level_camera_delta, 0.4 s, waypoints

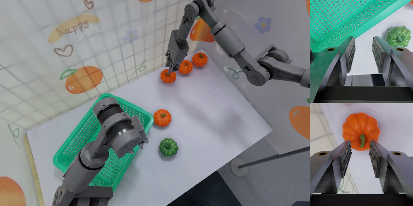R 70 669 529, -13 99 10, 26 13 -96, 27. L -66 610 133, 7 100 0, 88 -6 48, 26. Camera 775, 0 89 45, 100 0 0

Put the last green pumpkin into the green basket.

R500500500500500500502 L631492524499495508503
